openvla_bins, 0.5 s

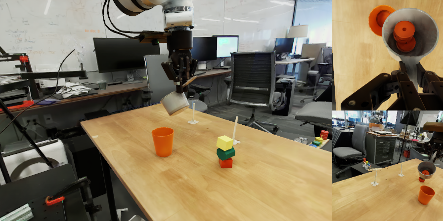R 49 -68 560, 7 96 27, 75 -23 62, 20. Camera 337, -5 -95 -30

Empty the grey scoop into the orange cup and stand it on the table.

112 134 103 89 181 119 0
